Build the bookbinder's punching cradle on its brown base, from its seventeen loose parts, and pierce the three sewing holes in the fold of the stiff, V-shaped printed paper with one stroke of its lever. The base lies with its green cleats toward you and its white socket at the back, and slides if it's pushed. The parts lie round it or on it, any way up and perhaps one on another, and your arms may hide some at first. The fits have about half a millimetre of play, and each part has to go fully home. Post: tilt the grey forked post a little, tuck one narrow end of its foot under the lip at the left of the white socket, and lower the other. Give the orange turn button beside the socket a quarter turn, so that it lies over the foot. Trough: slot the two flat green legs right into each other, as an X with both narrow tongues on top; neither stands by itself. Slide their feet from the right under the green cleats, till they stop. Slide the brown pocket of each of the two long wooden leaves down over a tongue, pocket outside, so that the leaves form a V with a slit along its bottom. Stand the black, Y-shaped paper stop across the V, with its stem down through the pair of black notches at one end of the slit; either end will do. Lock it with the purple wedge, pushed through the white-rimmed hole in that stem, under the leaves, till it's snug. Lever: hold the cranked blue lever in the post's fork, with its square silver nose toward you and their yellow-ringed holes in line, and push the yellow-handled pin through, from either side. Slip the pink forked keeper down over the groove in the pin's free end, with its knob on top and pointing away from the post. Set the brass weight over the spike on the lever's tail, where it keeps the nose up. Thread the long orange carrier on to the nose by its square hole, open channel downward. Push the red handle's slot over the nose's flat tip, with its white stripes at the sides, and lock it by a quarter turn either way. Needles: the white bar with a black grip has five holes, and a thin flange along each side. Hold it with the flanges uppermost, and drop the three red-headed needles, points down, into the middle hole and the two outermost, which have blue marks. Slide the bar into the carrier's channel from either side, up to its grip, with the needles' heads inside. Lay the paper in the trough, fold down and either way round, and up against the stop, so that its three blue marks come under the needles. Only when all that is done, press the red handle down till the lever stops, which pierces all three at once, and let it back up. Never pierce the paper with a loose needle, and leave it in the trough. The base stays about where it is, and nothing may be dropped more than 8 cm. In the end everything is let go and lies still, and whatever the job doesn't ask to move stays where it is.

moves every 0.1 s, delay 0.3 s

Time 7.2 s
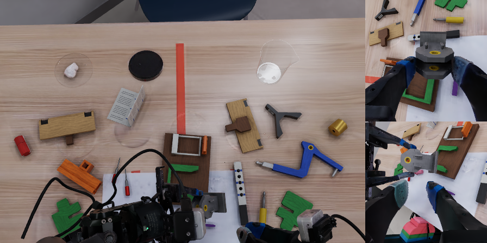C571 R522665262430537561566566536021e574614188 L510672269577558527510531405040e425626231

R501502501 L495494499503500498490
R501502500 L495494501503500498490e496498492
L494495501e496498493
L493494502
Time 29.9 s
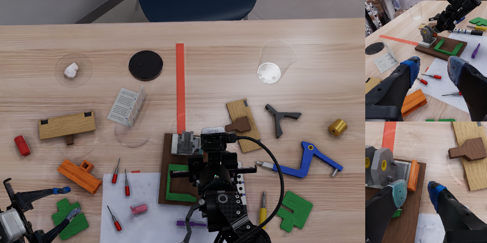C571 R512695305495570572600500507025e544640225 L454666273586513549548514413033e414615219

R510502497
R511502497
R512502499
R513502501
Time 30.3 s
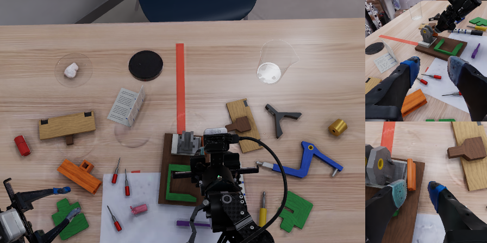C571 R513695304493569572600501508025e544640224 L454666273586513549548514413033e414615219

R515501503
R515501503
R513501502
R510500501
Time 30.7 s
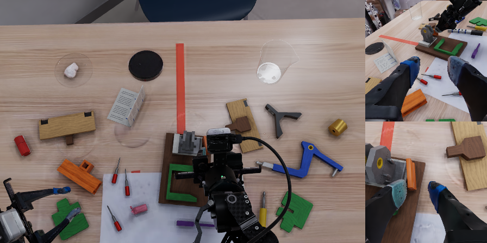C571 R514695304492570571600502509026e545640224 L454666273586513549548514413033e414615219

R510501501
R510501501
R510501501
R508500501
R504500500
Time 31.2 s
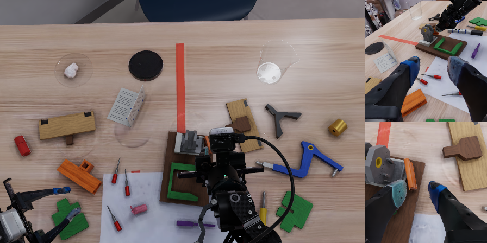C571 R515695304492570571600502509026e546640224 L454666273586513549548514413033e414615219

hold
hold
hold
L512506508496498503500
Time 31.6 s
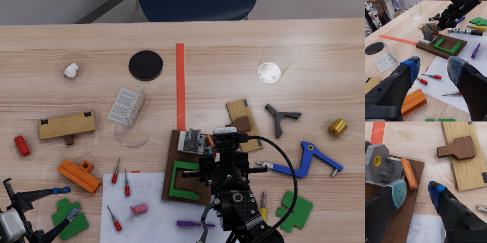C571 R517695304494570572600501508026e547640224 L454666273586513549548514413033e414615219

L523513516493497507500
L523507513495498504500
L524506515496498503500
L527511518494497506500
L533512520493496506500
L523504514496498503500
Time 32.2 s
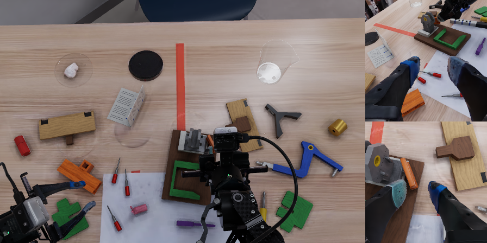C571 R517695304494570572600501508026e547640224 L459671277583525550549511414033e415616219

L523504515497498503467
L524510520494496506467
L533511522493496506482
L524503516497498503500
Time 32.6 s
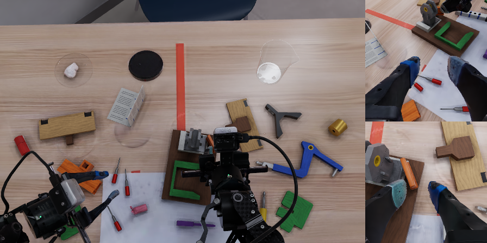C571 R517695304494570572600501508026e547640224 L468678283577539551552507415018e418620222

L525503516497498503500
L526511517494497506500
L534512520493497506500
L526506514496498503500
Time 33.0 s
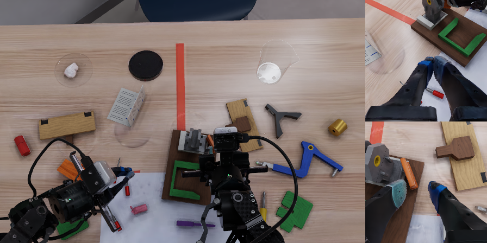C571 R517695304494570572600501508026e547640224 L476683290570551550556505417000e423625226

L523505515496498503500
L520510515494497505500
L523509515495497504500
L521505512496498502500
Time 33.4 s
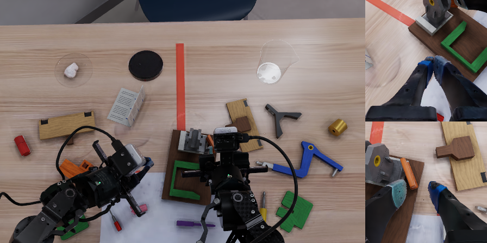C571 R517695304494570572600501508026e547640224 L485687295564560548558503419000e429629230

L516505509497498502500
L511505507498499502500
L509506505
L506507503499500501500
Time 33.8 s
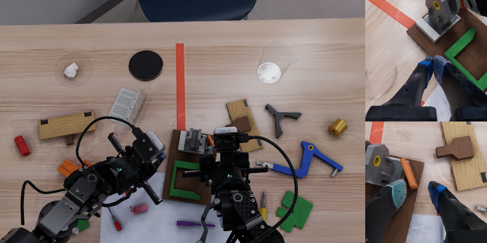C571 R517695304494570572600501508026e547640224 L491691300558567546561501421000e436632236

L506507502
L506505502499500500500
L506505503499499501500
L505505503
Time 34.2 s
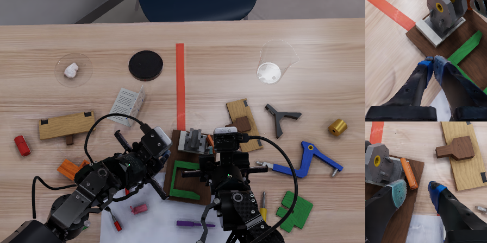C571 R517695304494570572600501508026e547640224 L493694302556569545562501421000e439633238

L505502501
L503501500
hold
hold
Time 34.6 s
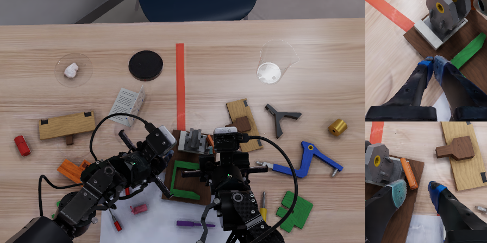C571 R517695304494570572600501508026e547640224 L494696302555570545562501422000e441633239

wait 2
L502503500499501499500
L503506500
L502507500
L503506500
L502505500
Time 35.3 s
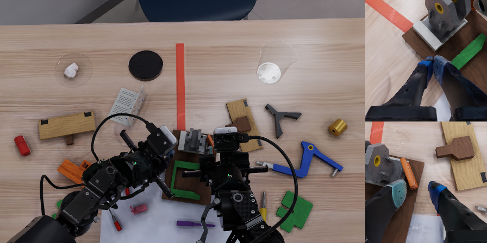C571 R517695304494570572600501508026e547640224 L495698302556570544562500422000e443633240

L501505500
L501503500
L500503498
R502501498 L500502498
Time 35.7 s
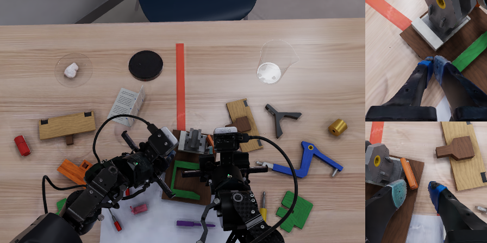C571 R517695304494570572600501508026e547640224 L495699303556570544562500422000e444633241

R504501496499501500500 L500502498
R506501497 L500502498
R505501498 L499502498
R504500501 L499502498
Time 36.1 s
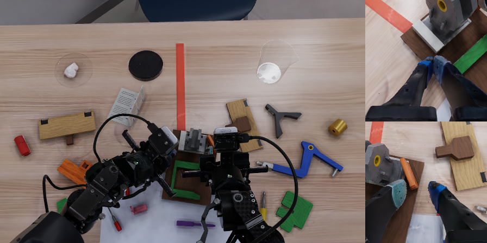C571 R518695304495570572600500507026e547640224 L496699303557569545562500422000e445633241

R501498502501498501500 L499502498
R500498503
R499500502
R496500501
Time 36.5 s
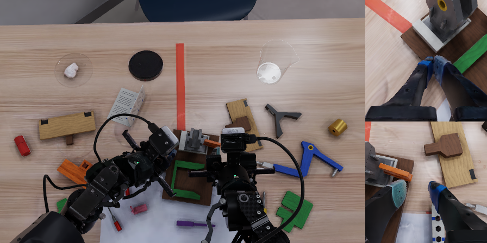C571 R522696304498570571600498505026e548639223 L496699303557569545562500422000e445633241

R494500501
R493500500
R492500500
R492500500
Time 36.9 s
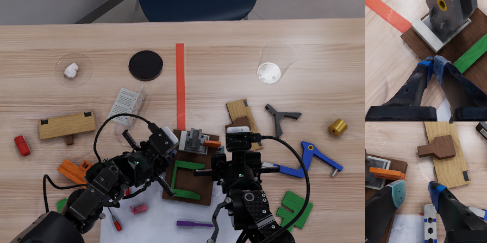C571 R524696305498570572600498505026e550639223 L496699303557569545562500421000e445633241

R492500500
R494500500
R496500500
R497499500
R498500500
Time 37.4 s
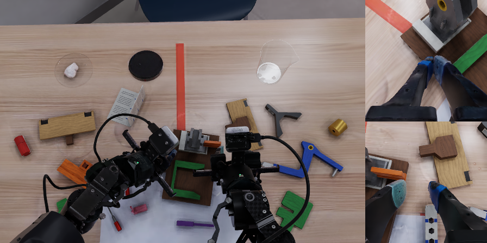C571 R523696305496570572600499506026e550639223 L496699303557569545562500421000e445633241

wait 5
R499496494
R499493488499500500500
R499491485 L499501500
R504493485 L498502500
R503493489 L497502499
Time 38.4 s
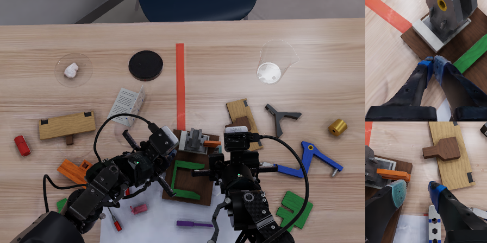C571 R521693304494569572600501507026e550639222 L496699303557569545562500421000e445633241

R503494490e499500488 L497503499
R502497493e496501490 L498502499
R503501496 L497502498
R500501498 L495501497
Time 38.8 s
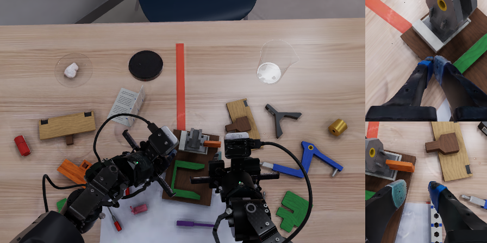C571 R522690300495569572600499508026e552639219 L496699303557569544562500421000e445633241

R501501498 L493501497
R501501498 L492501497
R501501498 L492501498
R501501498 L491501498500499499500
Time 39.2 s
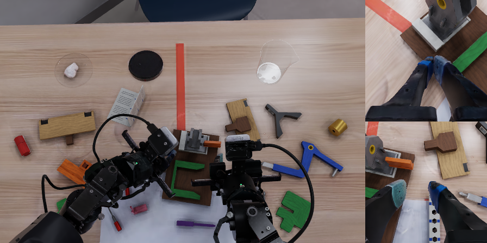C571 R522690299495570572600500507026e551639217 L495699303557569544561500421000e444633241

L493501499
Re495501497 L495501500
Re495501497 L497501500
L496501500
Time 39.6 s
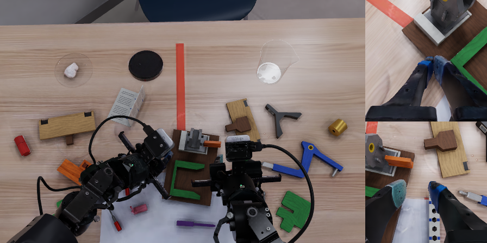C571 R522691299495570571600500507026e551639217 L494699302558569544561500421000e443633240

L496501500
L496501500
L497501500
L498501500
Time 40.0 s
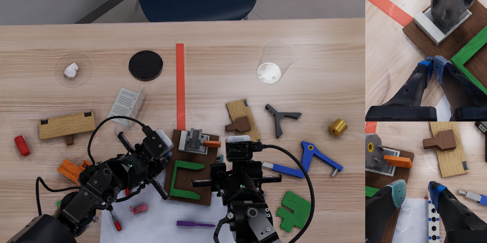C571 R523691299496570571600499507026e550639216 L494699302558568544561500421000e443633240

L498501500
L498501500
hold
hold
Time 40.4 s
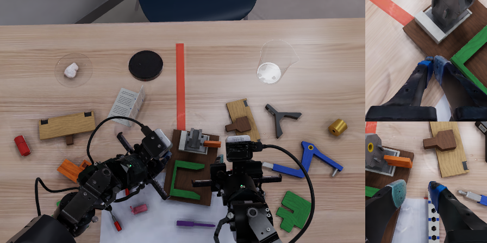C571 R523691299495570571600499507026e550639215 L493699302558568544561499421000e442633240

hold
R506493494504494502500 L496495500
R512486488509488504500 L493489500500499502500
R520484484510487503500 L492481496501497501500
R519485484510486503500 L498471494504496496500
R517484484510485504500 L509472496506491493500
R519485483510486503500 L517479498506486493500
